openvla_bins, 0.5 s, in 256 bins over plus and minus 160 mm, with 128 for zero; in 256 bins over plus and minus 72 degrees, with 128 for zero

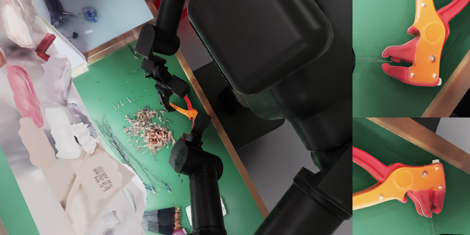R 23 -60 1006, 40 44 80, -65 75 -9, 76. L 60 87 974, 9 -8 99, 90 42 -5, 1. Camera 1001, 0 -11 -99

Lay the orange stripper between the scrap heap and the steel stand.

126 124 122 128 128 128 94 128 128 128 128 128 128 0
